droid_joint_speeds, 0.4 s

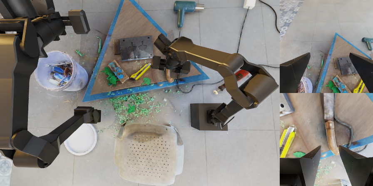R joints 41 113 71 -50 0 52, 255 -87 121, -2 -1 -100, -19 -98 2, 38. L joints -1 71 75 -43 0 0, 360 304 411, 78 -1 -62, -1 -100 0, 86. Camera 55 34 796, 10 5 -99, 0 -100 -5

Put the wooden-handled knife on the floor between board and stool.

[-0.19, 0.20, 0.14, 0.04, -0.01, -0.51, 0.56, 0.00, 0.00, 0.00, 0.00, 0.00, 0.00, 0.00]
